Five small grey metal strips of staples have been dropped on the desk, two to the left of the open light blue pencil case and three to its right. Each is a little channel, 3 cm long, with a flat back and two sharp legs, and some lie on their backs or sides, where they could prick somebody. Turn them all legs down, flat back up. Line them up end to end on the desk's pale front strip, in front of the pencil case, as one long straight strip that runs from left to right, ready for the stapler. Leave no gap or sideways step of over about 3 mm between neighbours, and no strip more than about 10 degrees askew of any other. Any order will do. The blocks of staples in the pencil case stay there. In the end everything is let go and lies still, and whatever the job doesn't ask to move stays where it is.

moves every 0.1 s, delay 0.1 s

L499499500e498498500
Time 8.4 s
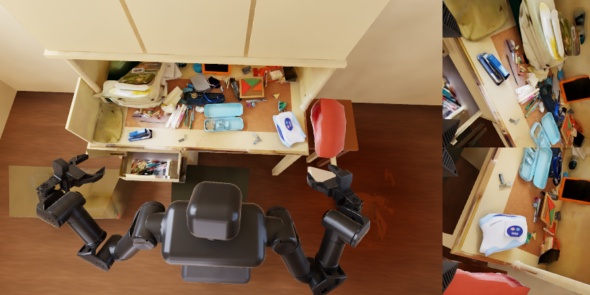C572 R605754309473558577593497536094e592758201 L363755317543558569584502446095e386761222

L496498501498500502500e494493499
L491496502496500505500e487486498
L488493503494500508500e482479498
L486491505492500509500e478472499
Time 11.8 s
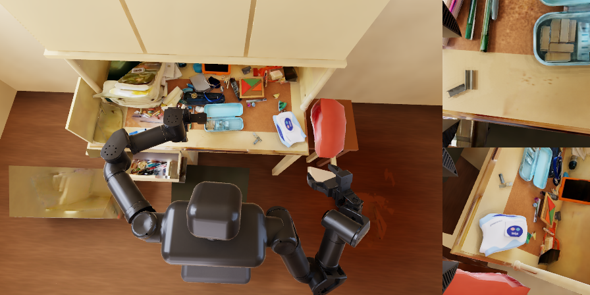C572 R605754309473558577593497536094e593758201 L452796365500600500504500400095e397722309

R507497505499496494500e514488502
R509496509498495491500e519483502
R512495512497493489500e525477505
R512493516497490487500e530471509
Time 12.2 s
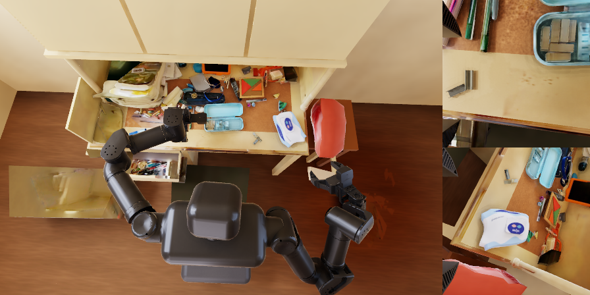C572 R608752312474562574590488542094e599753202 L452796365500600500504500400095e397722309

R512494520496489485500e532466512
R509495525495487483500e534462518
R505496529494484482500e533459525
R500498532493482482500e531457531
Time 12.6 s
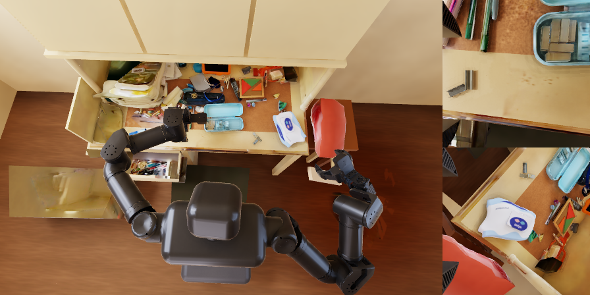C572 R613749321477572565576471558094e612738208 L452796365500600500504500400095e397722309

R494502535493480482500e528456537
R487507538493478482500e523457543
R481512539492477482500e518460550
R474518539491476482500e513463557
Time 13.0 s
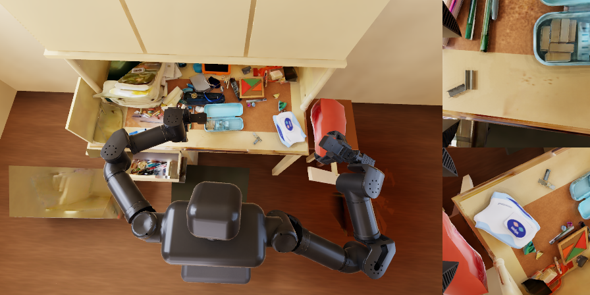C572 R609749337481584551545461581094e623721224 L452796365500600500504500400095e397722309

R466524537491474483500e506468560
R460530533491473485500e499474562
R456534529490473486500e493480564
R452538524490473487500e487487564
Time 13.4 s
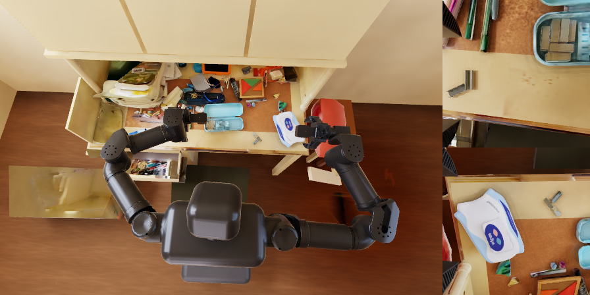C572 R595759353486593533501467594094e626708249 L452796365500600500504500400095e397722309

R450541518491473488500e482493561
R450544512491474490500e478498557
R450544506491475491500e474503553
R452542501492477492500e473507547
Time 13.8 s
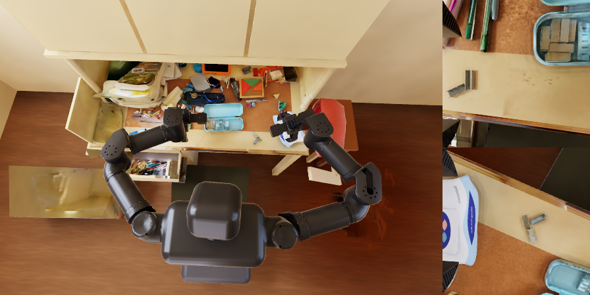C572 R574775361492598516459482590094e619705274 L452796365500600500504500400095e397722309

R455539497492479494500e473509540
R460535494493481495500e474510534
R466530493494484496500e476510527
R472524492495487497500e480509521
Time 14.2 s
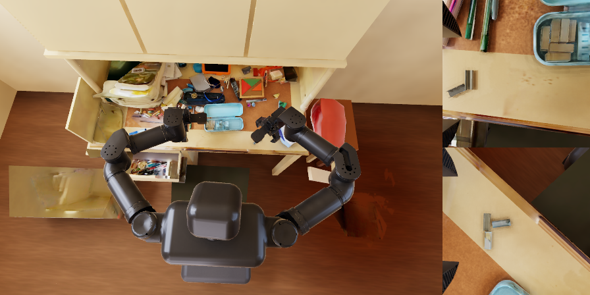C572 R556790360498600504433495574094e609709290 L452796365500600500504500400095e397722309

R480518494497491498500e486507514
R489511496498495499500e492505508
R496505499e497502503
hold
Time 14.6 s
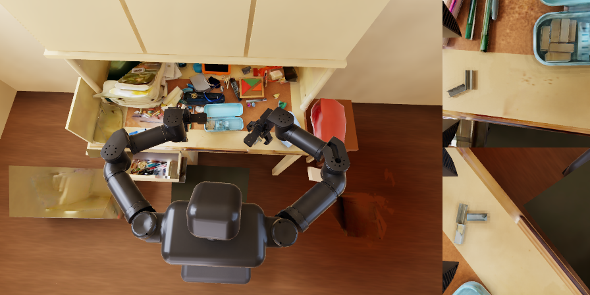C572 R548796358500600500425500566094e604711296 L452796365500600500504500400095e397722309

hold
hold
hold
R500505499500500500460 L500505499500500500460
R500510498500500500460 L500510499500500500460
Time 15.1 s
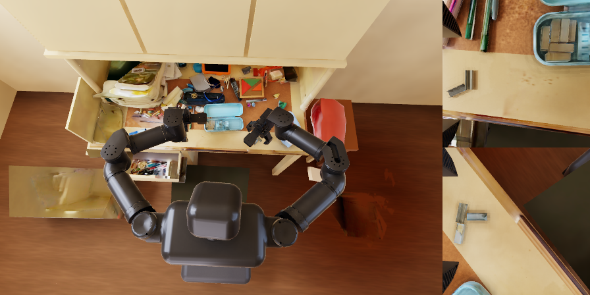C572 R548796358500600500425500566092e603711296 L452797365500600500504500400093e397723309

R501511498500500499460 L500511498500500500460
R500510498500501500460 L499509498500500500465
R499509499500501500462 L499508498500500500482
R501509498500500500473 L499508499500500500491
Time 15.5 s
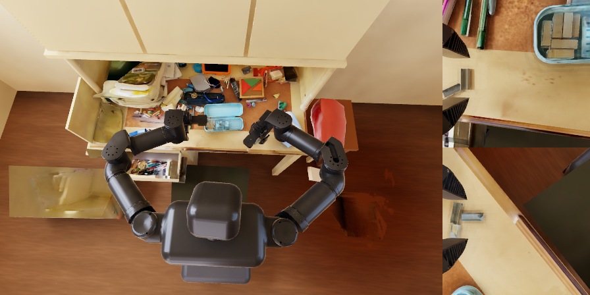C572 R548800358500600500425500566042e603713297 L452801365500600500504500400048e397725308

R500507499500500500485 L499507499
R501507498500500500495 L499506500
R501506499 L500506500
R501506499 L500506499
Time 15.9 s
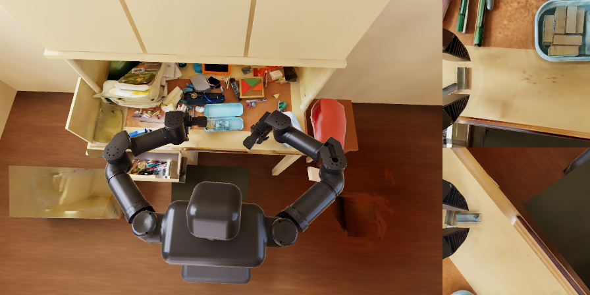C572 R548803357500600500425500566022e603714297 L451804364500600500504500400043e397726308

R500506499 L500505499
R500506499 L500504500
R500505499 L500504500
R501503500 L500503500
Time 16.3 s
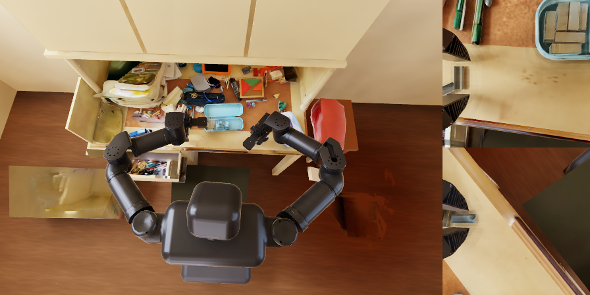C572 R548805357500600500425500566022e603714297 L451806364500600500504500400043e397727308

R501503500 L500502500
R500503500 L500502501
R500504500 L500503500
R500504501 L500503500
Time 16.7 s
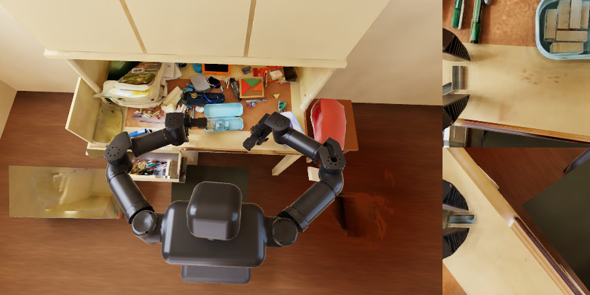C572 R548806357500600500425500566022e603715297 L451807364500600500504500400043e397728308

R500504500 L500503500
R500503500 L500502501
R501503500 L500502501
R500503500 L500503501
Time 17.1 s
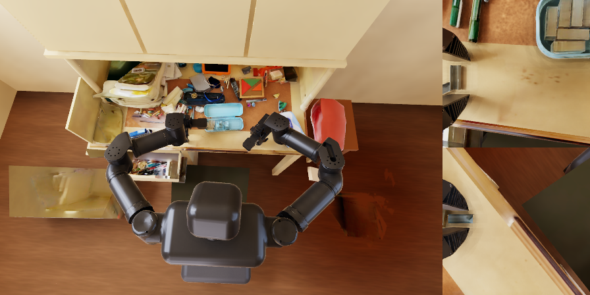C572 R548807357500600500425500566022e603715297 L451808364500600500504500400043e398728308

R500504499 L500503500
R500504500 L501503500
R501504500 L501502500
R500503500 L500503500
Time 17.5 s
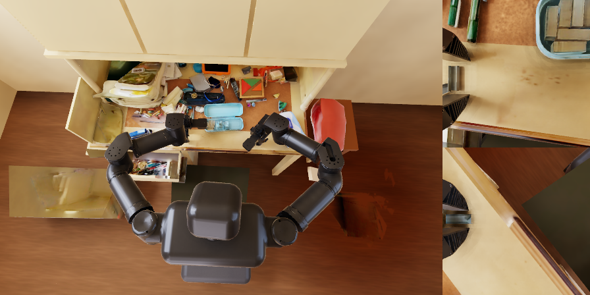C572 R548808357500600500425500566022e602716297 L451809364500600500504500400043e398729308

R500503500 L500503499
R501503500 L500503499
R501503499 L500503499
R501503499 L500503499
R501503499 L500503498
R501503499 L500503498
R501503499 L499503498
R501503499 L499503498
R501500499 L500500498
R501498498 L501497498
R500498498500501500485 L501497498500500500481
R500499500500501500485 L500497500500500500481
R500499500500500500490 L499499500500500500486
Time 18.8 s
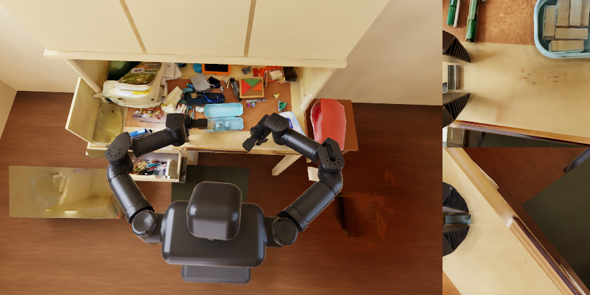C572 R548808357500600500425500566014e603716297 L452808364500600500504500400035e398729308

L499499500500499500493
L499499500500499500493
L499499500500500500493
R500493500 L500497500
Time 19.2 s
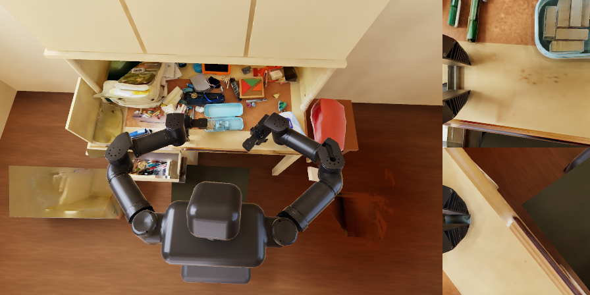C572 R548808357500600500425500566011e603715297 L452808364500600500504500400032e398729308

R500488500 L500496500
R500486501 L500495501
R500487501 L500495500
R500488501 L500495500
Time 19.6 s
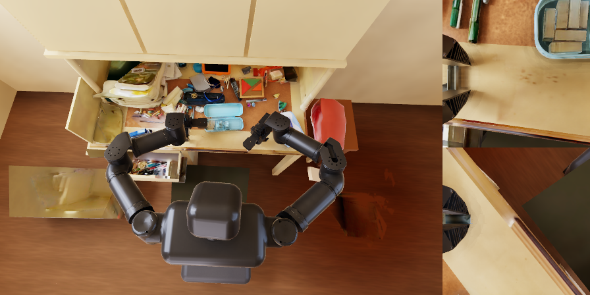C572 R548804356500600500425500566011e603714296 L452807364500600500504500400032e398728308

R499489500 L500496500
R499490500 L499497500
R500491501 L499497499
R500493501 L499497499
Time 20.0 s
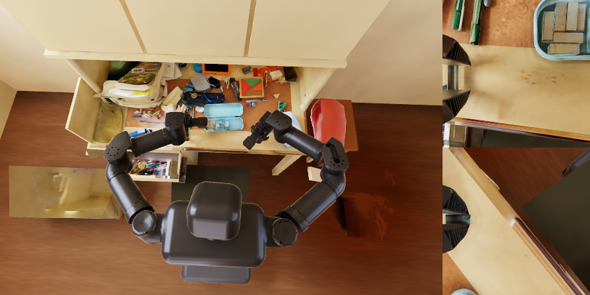C572 R548800356500600500425500566011e604713296 L452805364500600500504500400032e397727308

R500496500 L500496500
L500495500
L500494500
L500495499
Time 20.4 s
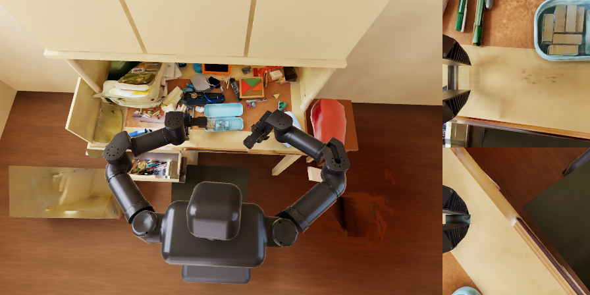C572 R548798357500600500425500566011e604712296 L452804364500600500504500400032e397726308

L499496499
L499496499
L499496500
L500496500
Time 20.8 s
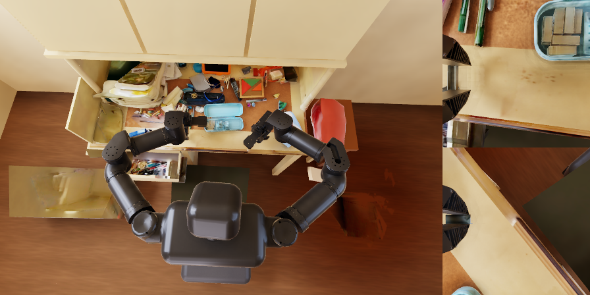C572 R548798357500600500425500566011e604712296 L452802364500600500504500400032e397725308

L500497499
L500497499
L499497499
L499497500
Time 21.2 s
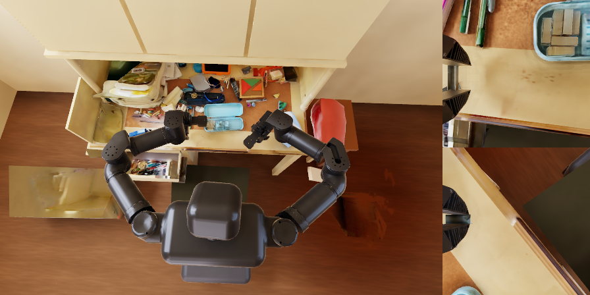C572 R548798357500600500425500566011e604712296 L452801364500600500504500400032e397725308

L500497500
L500497500
L500497499
L500497499
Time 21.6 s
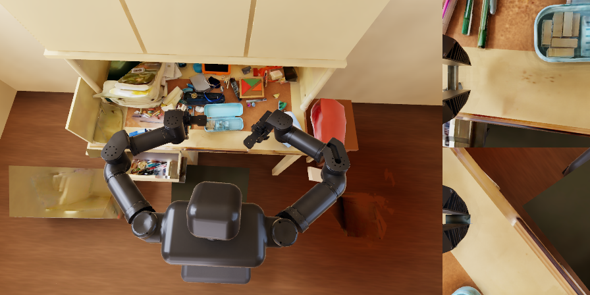C572 R548798357500600500425500566011e604712296 L452799364500600500504500400032e397724308

L500497499
L499498500
hold
hold
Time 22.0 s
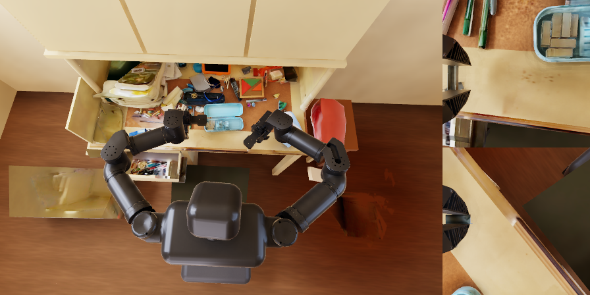C572 R548798357500600500425500566011e604712296 L452799364500600500504500400032e395724307

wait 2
L501493499504502494490
L503486498508504487490
L503483496509504484490
L504484495509504484490
L504484496510504484490
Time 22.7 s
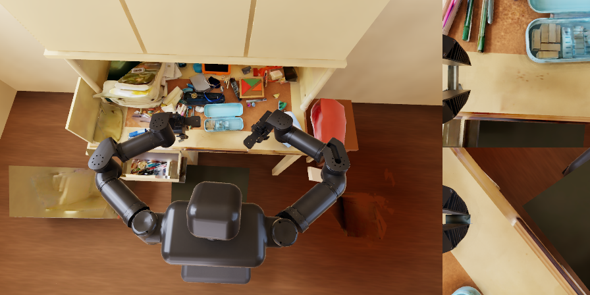C572 R548798357500600500425500566011e604712296 L452793364518598510500510400032e386726299

L503484496510505484490
L502484496509505484490
L502485497509504484490
L502485497509504485490
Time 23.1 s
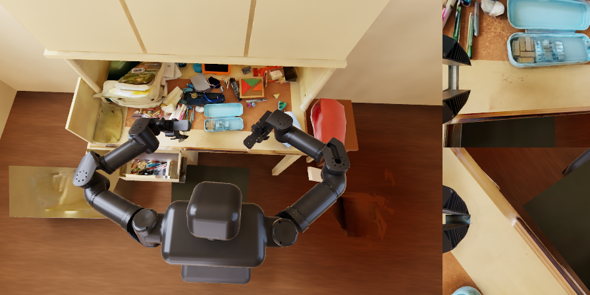C572 R548798357500600500425500566011e604712296 L454786362543588520497524403032e375727285

L501485496509504485490
L501485496509504485490
L499486497509504485490
L500486497509504485490
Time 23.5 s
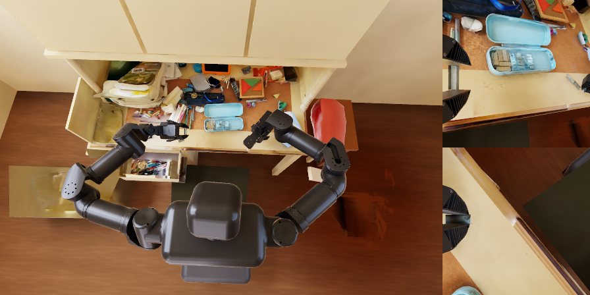C572 R548798357500600500425500566011e604712296 L456778361564572528497538407032e368725274

L499487497508504485490
L499487497508504485490
L499487498508503485490
L499488497508503485490
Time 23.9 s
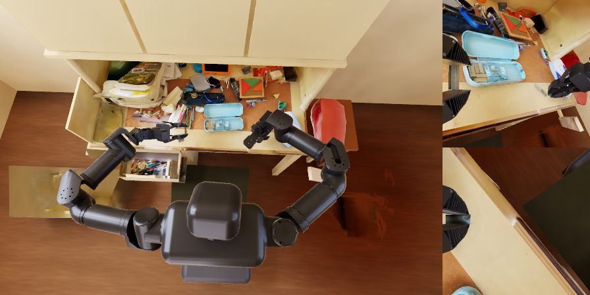C572 R548798357500600500425500566011e604712296 L457770360580551531502550413032e366724268

L499488497508504485490
L500489497508504485490
L501488497509504485490
L501488497509504485490
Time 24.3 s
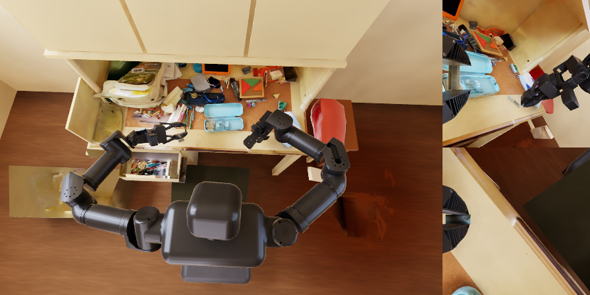C572 R548798357500600500425500566011e604712296 L457763358592527530509560420032e367728268

L500488498508504485490
L500495499504502491490
L499502501
hold
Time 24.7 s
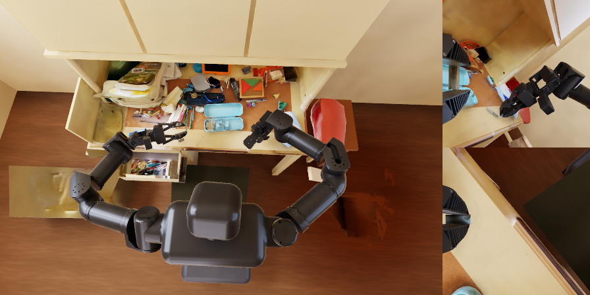C572 R548798357500600500425500566011e604712296 L458759357596509527516564425032e370734271

hold
hold
R496500501500501501490e498500502
R485498505500504503490e494499506
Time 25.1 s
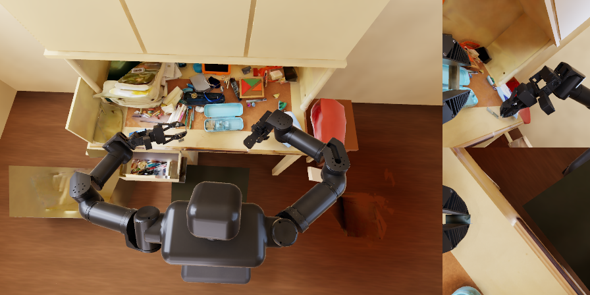C572 R548798357500600500426500567011e604712296 L457759357596509528516564425032e370734271

R471496510500507506490e487498511
R459495513500510508490e481497516
R452494516499514509490e476495518
R447493516499516509490e471494520
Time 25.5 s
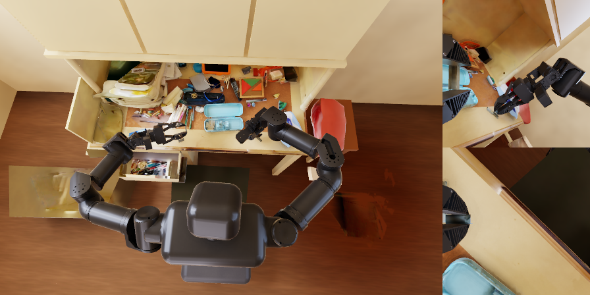C572 R535796361489599500436493576011e598711301 L457759357596509528516564425032e370734271

R446494517499518508490e467493520
R448496513498519506490e463493520
R453499509498519503490e461492519
R459501505497519500490e459491516
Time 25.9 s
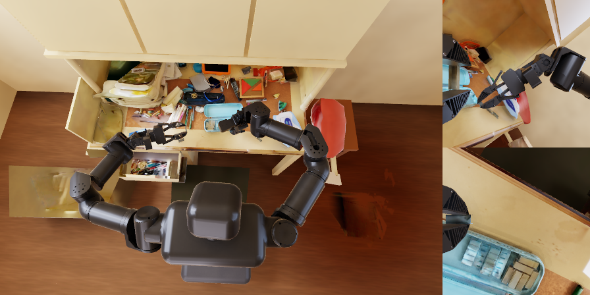C572 R513794368479598503461489591011e585708309 L457759357596509528516564425032e370734271

R466504499497519497490e458491514
R474505493498518494490e459491511
R481506487497515492490e461492508
R488506484497513491490e464493505
